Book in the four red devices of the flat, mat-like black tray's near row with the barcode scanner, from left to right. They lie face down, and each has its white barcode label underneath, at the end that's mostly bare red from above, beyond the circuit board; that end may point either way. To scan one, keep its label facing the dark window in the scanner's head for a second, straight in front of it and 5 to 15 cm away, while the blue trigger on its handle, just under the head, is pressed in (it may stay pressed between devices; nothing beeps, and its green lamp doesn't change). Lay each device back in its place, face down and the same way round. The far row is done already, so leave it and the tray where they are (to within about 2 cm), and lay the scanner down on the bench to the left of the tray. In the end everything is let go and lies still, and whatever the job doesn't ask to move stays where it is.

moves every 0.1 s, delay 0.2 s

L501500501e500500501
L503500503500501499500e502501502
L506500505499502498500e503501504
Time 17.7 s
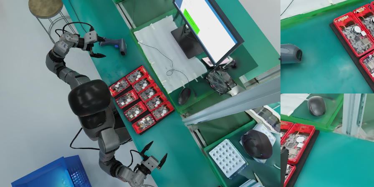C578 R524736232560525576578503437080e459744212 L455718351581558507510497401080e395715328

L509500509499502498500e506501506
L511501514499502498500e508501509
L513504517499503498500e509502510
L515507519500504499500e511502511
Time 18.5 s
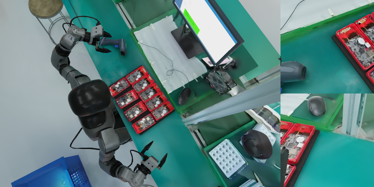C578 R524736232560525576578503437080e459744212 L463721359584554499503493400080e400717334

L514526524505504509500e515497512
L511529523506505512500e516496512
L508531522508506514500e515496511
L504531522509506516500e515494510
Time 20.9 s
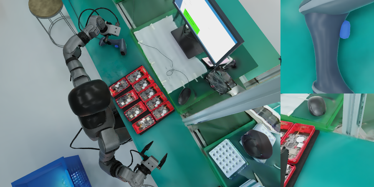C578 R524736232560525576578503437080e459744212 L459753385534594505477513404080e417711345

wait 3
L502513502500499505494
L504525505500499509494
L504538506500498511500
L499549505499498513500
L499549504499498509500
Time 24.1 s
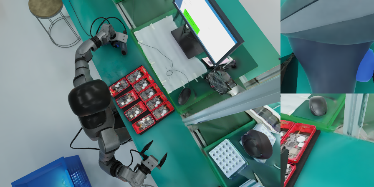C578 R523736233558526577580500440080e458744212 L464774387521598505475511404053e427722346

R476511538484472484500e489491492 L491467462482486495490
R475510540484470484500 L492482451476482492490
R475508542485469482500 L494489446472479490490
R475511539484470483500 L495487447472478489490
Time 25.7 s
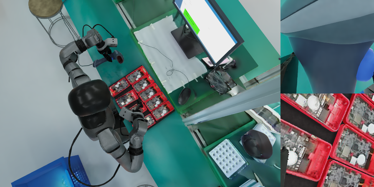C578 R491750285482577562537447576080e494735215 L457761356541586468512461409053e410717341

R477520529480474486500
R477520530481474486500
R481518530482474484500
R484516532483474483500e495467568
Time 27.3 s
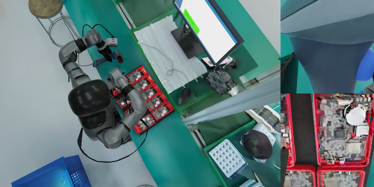C578 R470764316501600499442502581080e497713278 L457761356541586468512461409053e410716341

R499498501
hold
hold
hold
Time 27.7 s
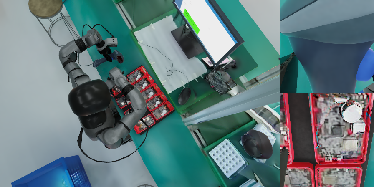C578 R470763317501600500442501582080e497712278 L457761356541586468512461409053e410716341

R495512499500498500500
R491523498500497500500
R492533497499497500500
R497535498e492508503
R500530499e494504503
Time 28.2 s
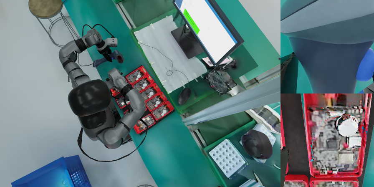C578 R466767316499600499441500581080e495714279 L457761356541586468512461409053e410716341

R502524498
R502514498
R501507498
R501503498500499499460
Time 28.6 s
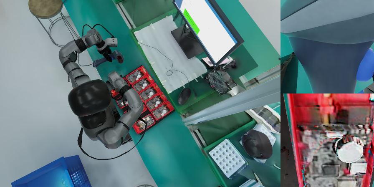C578 R466776317500600500440500580080e493716280 L457761356541586468512461409053e410716341

R500503498500499499460
R500502499500499499460
R501502499500499500460
R501502498499499500460
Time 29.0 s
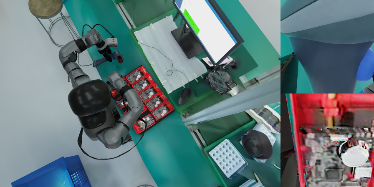C578 R466777316500600500440500580063e493717280 L457761356541586468512461409053e410716341

R500502498499499500460
R500502499
R500502499
R501502499
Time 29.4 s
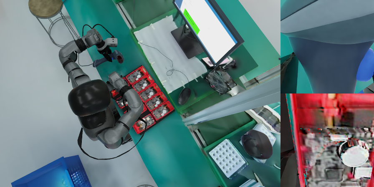C578 R466777316500600500440500580063e493717280 L457761356541586468512461409053e410716341

R501502499
R500502499
R500502499
R501502499
R501502499
R500502499
R500502499
R501502499
R501502499
R501502499
R499498498
R497495497
R496481497
R496468498501500500490
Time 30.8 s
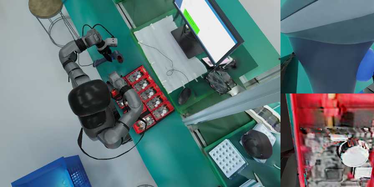C578 R466777316500600500439500579063e493716280 L457761356541586468512461409053e410716341

R506456507510503506490
R515452514519504512490e534476479
R522451521527504516490e539482468
R520452523530503517490
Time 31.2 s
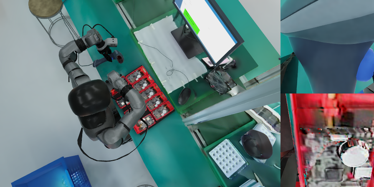C578 R468767317498600506440494580063e498712277 L457761356541586468512461409053e410716341

R521453525532502518490
R525452528533502517490
R527450528534503516490
R528449528534503516490
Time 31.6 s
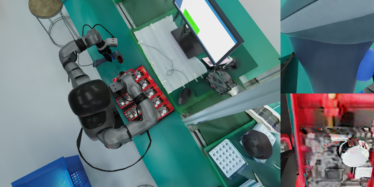C578 R478752324480590539452457576063e510709265 L457761356541586468512461409053e410716341

R526454525529503514490
R523460521525503511490
R514473513515502506490
R508484506508501502490
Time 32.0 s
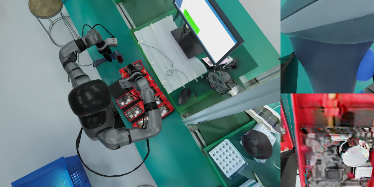C578 R487738332467566568467425557063e514711255 L457761356541586468512461409053e410716341

R503490503504500500490e500503500
R502492502503500500490
R503493502
R502493502
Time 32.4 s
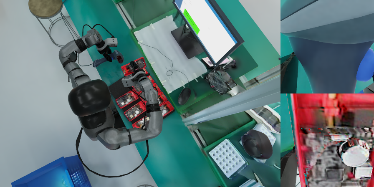C578 R490734334465559573471419551063e514712254 L457761356541586468512461409053e410716341

R502494502
R501496501
R501498501
hold
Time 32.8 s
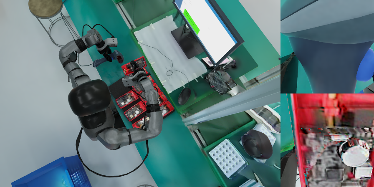C578 R490733335466557574471418550063e514712254 L457761356541586468512461409053e410716341

hold
hold
hold
hold
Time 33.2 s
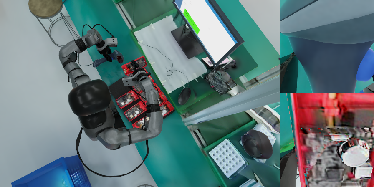C578 R490733335466557574471418550063e514712254 L457761356541586468512461409053e410716341

hold
hold
hold
hold
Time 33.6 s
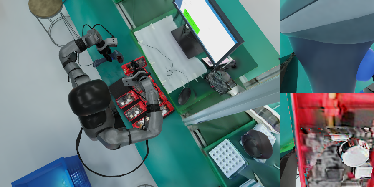C578 R490733335466557574471418550063e514712254 L457761356541586468512461409053e410716341

hold
hold
R492510494493499496490
R485519488486498492490
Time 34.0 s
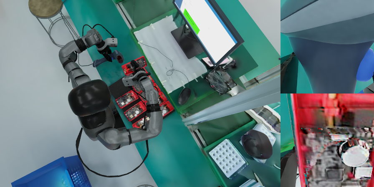C578 R490733335466557574471418550063e514712254 L457761356541586468512461409053e410716341

R475531481477497487490
R470539476472496485490
R468542473469496485490
R471544472468497485490
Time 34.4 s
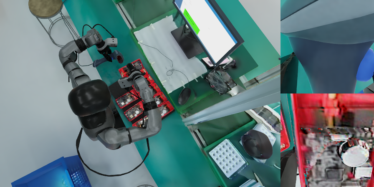C578 R484739331471573562459432561063e513710258 L457761356541586468512461409053e410716341

R471544471468497484490
R474544471468498483490
R478545473470499484490
R481546474471500485490
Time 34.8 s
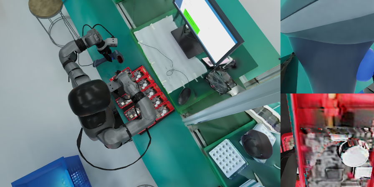C578 R471753322485594530443467575063e506709270 L457761356541586468512461409053e410716341

R492543483481501489490
R502540491490502494490
R509533496496503497490
R508527498e496507501
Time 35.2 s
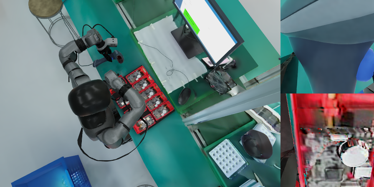C578 R463767315499600502438497579063e495711280 L457761356541586468512461409053e410716341

R507520500e497503501
R507517499
R504511498
R502507496
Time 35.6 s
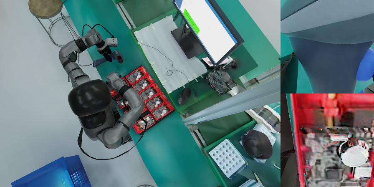C578 R466775316501600502440500580063e494713280 L457761356541586468512461409053e410716341

R500505496498500501515
R500504496498500501515
R500504496498500500512
R500504496
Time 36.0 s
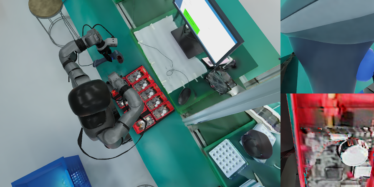C578 R466776316501600501439500579070e494714280 L457761356541586468512461409053e410716341

R501504497
R500502498
hold
hold
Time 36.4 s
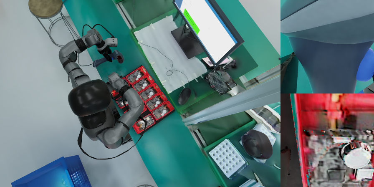C578 R466777316501600500439501579077e493714280 L457761356541586468512461409053e410716341

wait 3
R500489500
R500477500
R506469490500502501500
R513468479500505501500
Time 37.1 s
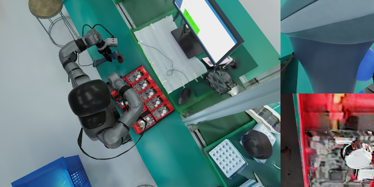C578 R466775315501600500439501579077e495713279 L457761356541586468512461409053e410716341

R519478465500507501500
R521488458501508501500
R518496462501507501500e525489472
R513498470501504500500e517489478
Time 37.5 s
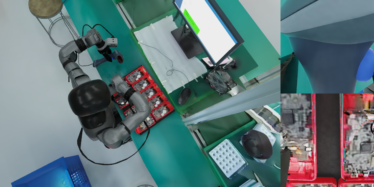C578 R473766307501600499445501584077e503708274 L457761356541586468512461409053e410716341

R506499484
R502500493
R501500500
hold
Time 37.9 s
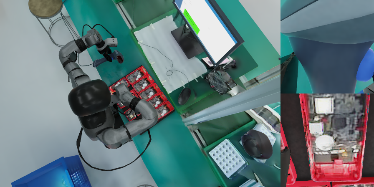C578 R477766297500600499450501587077e509706266 L457761356541586468512461409053e410716341

R502499501
R502499501
R502499501
hold
hold
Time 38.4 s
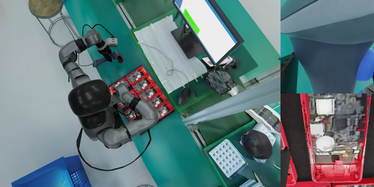C578 R478766297500600499450501587077e509706266 L457761356541586468512461409053e410716341

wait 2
R502510502500498500500
R504520503500496500500
R504527502500496500500
R503528502501497499500
R502523501
R502518500
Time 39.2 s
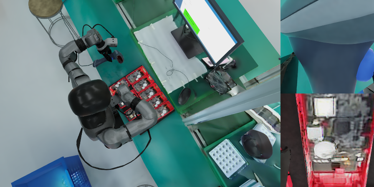C578 R478772298500600499448501586077e509708266 L457761356541586468512461409053e410716341

R501510500
R500505500
R499502500500499500460
R499502499500499500460
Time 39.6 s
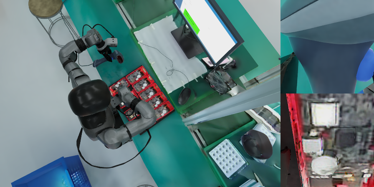C578 R479777298500600500448501585077e508711267 L457761356541586468512461409053e410716341

R499502499500499500460
R499502499500499500460
R499502499500499500460
R499502499
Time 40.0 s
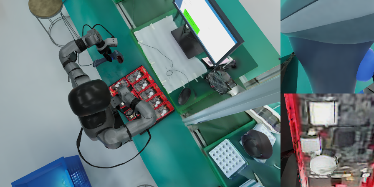C578 R479777298500600500448500585063e508711267 L457761356541586468512461409053e410716341

R499501499
R499501499
R499502499
R499501499
R499501499
hold
R499501499
R499501499
hold
R499501499
R499501499
R499501499
R497498498
R495494497
R494481497
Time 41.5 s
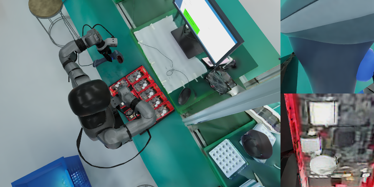C578 R479777298501600500447500585063e508711267 L457761356541586468512461409053e410716341

R494468498
R492456510510501506490
R488453518518502511490
R484452528527502515490
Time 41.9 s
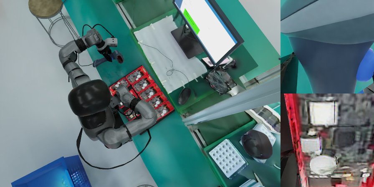C578 R478771298500600502446499584063e509708266 L457761356541586468512461409053e410716341

R482453533531501516490
R483454535533502516490
R484453536533502515490
R485452537534502515490e503516488
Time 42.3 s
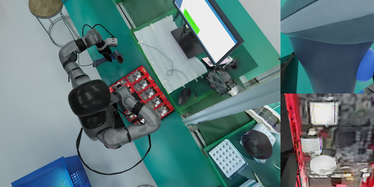C578 R473756306484594530452466581063e513706259 L457761356541586468512461409053e410716341

R487452536534503515490e501520490
R491457532530503513490
R493461527526502510490
R496475516516501505490
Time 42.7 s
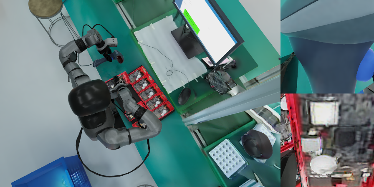C578 R468742318469572562465431563063e514711255 L457761356541586468512461409053e410716341

R499485508508501502490
R500492504504500500490
R499493503503500500490
R500494502
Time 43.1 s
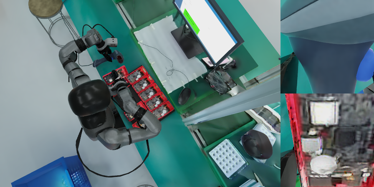C578 R466736322466559573470420552063e514713255 L457761356541586468512461409053e410716341

R500494502
R501495502
R501497501
hold
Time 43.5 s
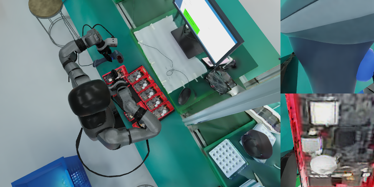C578 R466735323466558574470419550063e514713255 L457761356541586468512461409053e410716341

hold
hold
hold
hold
hold
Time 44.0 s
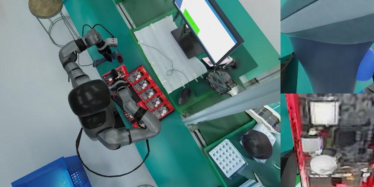C578 R466734323466558574470418550063e514713255 L457761356541586468512461409053e410716341

hold
hold
hold
hold
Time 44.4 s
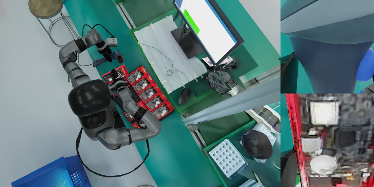C578 R466734323466558574470418550063e514713255 L457761356541586468512461409053e410716341

hold
R503509492493499497490
R506518485485499493490
R508530474476498489490
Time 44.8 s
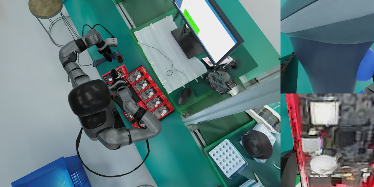C578 R466734323467558574470419550063e514713255 L457761356541586468512461409053e410716341

R509538468470498487490
R511542464467498486490
R513543464466498486490
R513543464466498486490
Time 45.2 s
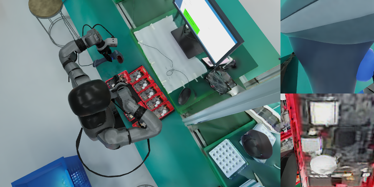C578 R470743315476579556458439567063e514708256 L457761356541586468512461409053e410716341

R514543463466499486490e493502516
R513543464468499486490e492505517
R514543466470499487490
R511542476479500491490
